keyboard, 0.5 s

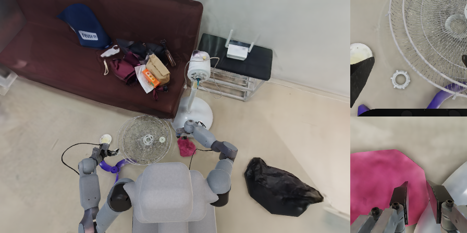R 43 1539 322, -20 98 -10, -22 5 98, 24. L -496 1326 209, 19 82 53, 94 -1 -33, 101. Camera 1556, -1 95 33, 100 1 0

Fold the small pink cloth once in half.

R> a1 w1 x19
